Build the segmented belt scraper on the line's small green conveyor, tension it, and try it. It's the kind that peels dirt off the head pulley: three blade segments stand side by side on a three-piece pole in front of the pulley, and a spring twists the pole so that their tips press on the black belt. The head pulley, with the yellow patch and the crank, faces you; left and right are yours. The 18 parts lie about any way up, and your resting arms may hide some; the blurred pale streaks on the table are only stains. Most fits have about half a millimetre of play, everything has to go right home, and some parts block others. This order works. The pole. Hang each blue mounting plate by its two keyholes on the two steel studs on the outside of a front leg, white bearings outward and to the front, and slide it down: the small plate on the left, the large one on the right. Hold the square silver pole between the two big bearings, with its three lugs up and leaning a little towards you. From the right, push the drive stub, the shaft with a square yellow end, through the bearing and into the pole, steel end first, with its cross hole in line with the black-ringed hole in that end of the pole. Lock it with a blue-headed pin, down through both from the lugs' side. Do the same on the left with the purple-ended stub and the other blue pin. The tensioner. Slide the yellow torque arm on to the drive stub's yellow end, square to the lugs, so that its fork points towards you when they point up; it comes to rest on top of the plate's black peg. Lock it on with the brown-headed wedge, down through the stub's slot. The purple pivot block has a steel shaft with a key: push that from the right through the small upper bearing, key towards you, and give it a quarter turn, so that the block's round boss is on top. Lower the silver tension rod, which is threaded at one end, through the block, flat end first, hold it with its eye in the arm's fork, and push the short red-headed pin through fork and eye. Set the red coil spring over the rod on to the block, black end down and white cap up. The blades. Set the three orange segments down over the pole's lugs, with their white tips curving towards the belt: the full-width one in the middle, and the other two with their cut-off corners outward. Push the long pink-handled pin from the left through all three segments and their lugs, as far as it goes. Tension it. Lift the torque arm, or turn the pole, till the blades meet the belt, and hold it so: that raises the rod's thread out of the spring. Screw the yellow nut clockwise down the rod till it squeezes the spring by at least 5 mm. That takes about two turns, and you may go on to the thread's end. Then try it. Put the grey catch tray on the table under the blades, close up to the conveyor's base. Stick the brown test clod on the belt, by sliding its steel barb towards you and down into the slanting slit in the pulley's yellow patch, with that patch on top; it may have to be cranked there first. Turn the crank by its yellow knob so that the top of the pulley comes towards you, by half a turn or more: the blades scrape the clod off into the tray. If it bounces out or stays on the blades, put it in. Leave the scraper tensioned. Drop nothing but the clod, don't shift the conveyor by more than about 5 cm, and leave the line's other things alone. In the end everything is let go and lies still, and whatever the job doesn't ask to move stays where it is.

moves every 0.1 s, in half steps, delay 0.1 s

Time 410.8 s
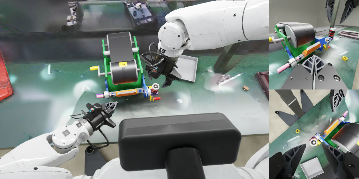C560 R522661352487599494420493560051e578552310 L482685339556535575581497441000e397618243

L527516518496460502500e558580474
L517510513496458502500e560574471
L508506507494460502500e562564471
L500502502494466502500e556552470
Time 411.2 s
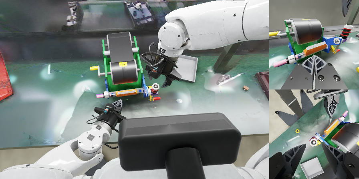C560 R522661352487599494420493560051e578552310 L485688343530539587595498468000e408634238

L494500500496470502500e550540474
L492500495496476502500e540530479
L496500496498486502500e525516488
Le510506495
